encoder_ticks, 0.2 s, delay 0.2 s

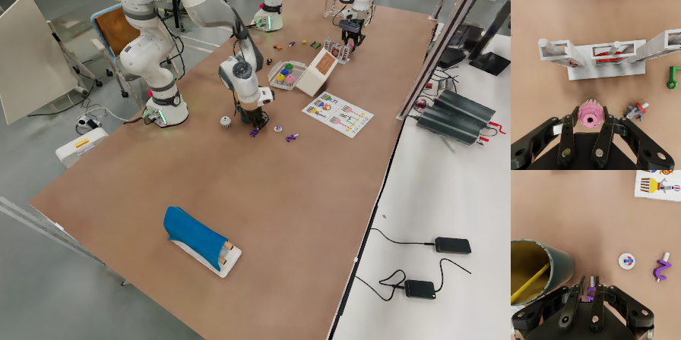R joints 4 11 9 -150 41 161 -112, 415 -406 21, 1 25 -97, 100 -5 0, 26. L joints -8 27 -2 -121 4 148 91, 575 436 30, 0 0 -100, -97 23 0, 52. Camera 861 -1148 858, -32 50 -81, 86 50 -3
2097,2178,2156,340,2514,3875,774,26,1959,2356,2021,670,2096,3736,3086,52

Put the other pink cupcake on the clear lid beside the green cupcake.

2099,2187,2155,346,2514,3877,772,26,1960,2350,2020,665,2095,3735,3088,52
